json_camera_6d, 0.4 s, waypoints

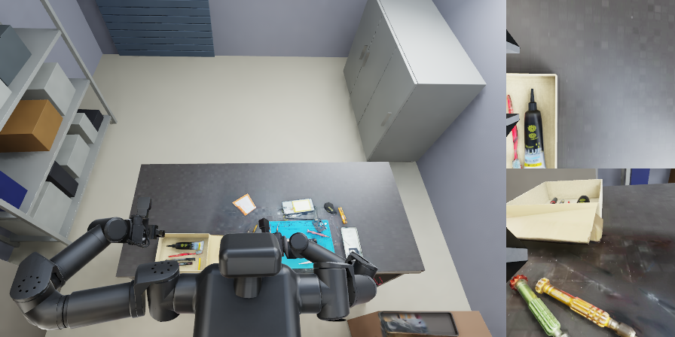R -72 381 1277, -83 30 46, 55 45 70, 0. L -414 276 1184, -1 30 95, 100 1 1, 59. Camera 1329, 2 -54 -84
{"right": {"position": [-0.072, 0.381, 1.277], "rotation": [-0.003, -0.842, 0.539, 0.551, 0.448, 0.704], "gripper": 0.000}, "left": {"position": [-0.414, 0.276, 1.184], "rotation": [0.005, -0.954, 0.299, 1.000, 0.007, 0.006], "gripper": 0.059}}

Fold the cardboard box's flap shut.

{"right": {"position": [-0.074, 0.381, 1.275], "rotation": [-0.006, -0.841, 0.540, 0.546, 0.450, 0.707], "gripper": 0.000}, "left": {"position": [-0.419, 0.274, 1.183], "rotation": [0.003, -0.955, 0.296, 1.000, 0.007, 0.012], "gripper": 0.060}}
